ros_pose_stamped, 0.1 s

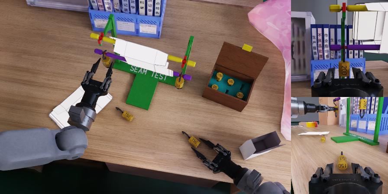R 421 -125 14, 48 85 -22, 87 -50 0, 44. L 596 247 167, 100 -10 0, -10 -100 0, 44. Camera 92 -6 1163, 38 8 -92, 21 -98 0
right_pose: {position: {x: 0.4209, y: -0.1251, z: 0.0136}, orientation: {x: -0.674, y: -0.393, z: -0.542, w: 0.313}}
right_gripper: {position: 0.0437}
left_pose: {position: {x: 0.5962, y: 0.2470, z: 0.1670}, orientation: {x: 0.706, y: -0.034, z: 0.706, w: 0.035}}
left_gripper: {position: 0.0435}

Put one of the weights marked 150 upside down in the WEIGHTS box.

right_pose: {position: {x: 0.4210, y: -0.1249, z: 0.0136}, orientation: {x: -0.674, y: -0.392, z: -0.542, w: 0.313}}
right_gripper: {position: 0.0360}
left_pose: {position: {x: 0.5961, y: 0.2470, z: 0.1672}, orientation: {x: 0.706, y: -0.035, z: 0.706, w: 0.035}}
left_gripper: {position: 0.0441}
